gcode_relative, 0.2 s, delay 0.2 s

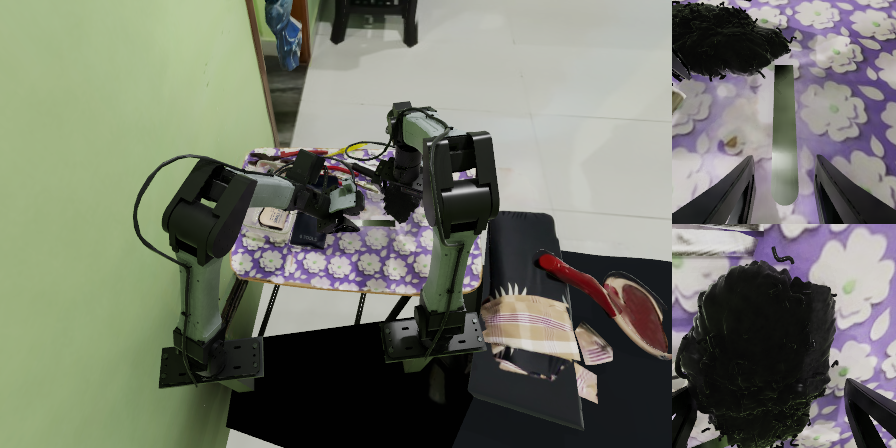R 335 -228 36, -4 -4 -100, -52 -85 6, 98. L 292 -104 14, -9 -76 -64, -99 13 0, 42. Camera -184 -27 875, 48 -3 -88, -11 -99 -2

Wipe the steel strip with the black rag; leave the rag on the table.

T1 G91 G1 X-4.3 Y-3.6 Z-5.4 A0.1 B0.5 C0.0 S98.2
T2 G91 G1 X0.0 Y0.0 Z0.0 A0.0 B0.0 C0.0 S42.5
